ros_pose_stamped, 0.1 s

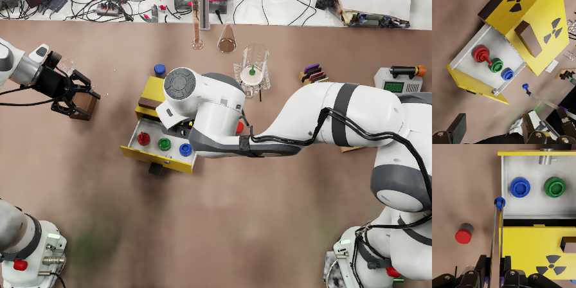R 346 12 266, 35 -8 -93, 24 97 1, 23. L 371 341 272, -14 -75 -64, 54 -60 59, 65. Camera -198 -30 1184, 44 -1 -90, 2 -100 2
right_pose: {position: {x: 0.3456, y: 0.0118, z: 0.2664}, orientation: {x: 0.121, y: 0.976, z: -0.020, w: 0.181}}
right_gripper: {position: 0.0226}
left_pose: {position: {x: 0.3712, y: 0.3413, z: 0.2716}, orientation: {x: 0.876, y: 0.232, z: -0.180, w: 0.382}}
left_gripper: {position: 0.0647}

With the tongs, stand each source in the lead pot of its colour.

right_pose: {position: {x: 0.3467, y: 0.0202, z: 0.2631}, orientation: {x: 0.120, y: 0.976, z: -0.021, w: 0.182}}
right_gripper: {position: 0.0000}
left_gripper: {position: 0.0645}
